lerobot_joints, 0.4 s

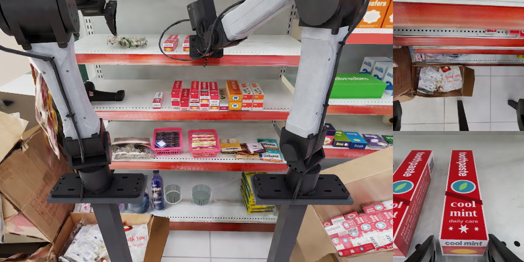R joints 39 92 59 10 38 13, 422 -24 223, 95 -3 -30, -2 -100 2, 45. L joints 14 78 99 -85 7 11, 275 277 305, 44 -2 -90, 2 -100 3, 98. Camera -411 -5 414, 85 2 -52, 2 -100 -1
{"right_j1.pos": 38.8, "right_j2.pos": 92.2, "right_j3.pos": 59.0, "right_j4.pos": 10.4, "right_j5.pos": 37.9, "right_j6.pos": 13.3, "right_grip.pos": 46, "left_j1.pos": 13.6, "left_j2.pos": 78.2, "left_j3.pos": 98.6, "left_j4.pos": -84.9, "left_j5.pos": 6.9, "left_j6.pos": 10.5, "left_grip.pos": 100}

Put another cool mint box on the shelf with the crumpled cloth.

{"right_j1.pos": 49.0, "right_j2.pos": 80.5, "right_j3.pos": 46.9, "right_j4.pos": 3.4, "right_j5.pos": 46.4, "right_j6.pos": 22.6, "right_grip.pos": 64, "left_j1.pos": 13.6, "left_j2.pos": 78.2, "left_j3.pos": 98.6, "left_j4.pos": -84.9, "left_j5.pos": 6.9, "left_j6.pos": 10.5, "left_grip.pos": 100}
